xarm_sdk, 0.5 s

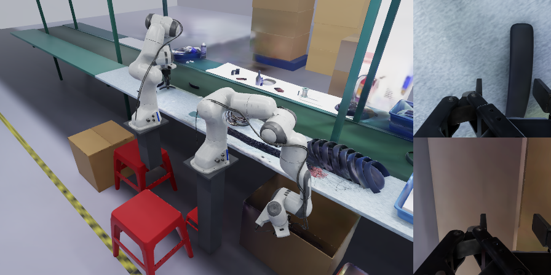R 115 -726 407, 50 0 -86, 86 0 50, 58. L 420 645 767, -1 -2 -100, 52 85 -2, 62. Camera -917 -1127 1675, 60 59 -54, 70 -71 0
right.set_servo_cartesian([114.9, -726.2, 406.7, 149.7, 0.0, 90.0])
right.set_gripper_position(560)
left.set_servo_cartesian([419.9, 644.8, 766.9, -178.7, -0.1, 148.5])
left.set_gripper_position(603)

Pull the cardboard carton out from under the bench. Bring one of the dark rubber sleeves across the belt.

right.set_servo_cartesian([115.7, -726.9, 395.5, 150.4, -0.4, 89.7])
right.set_gripper_position(3)
left.set_servo_cartesian([423.7, 652.0, 755.7, -179.9, 0.2, 147.9])
left.set_gripper_position(176)
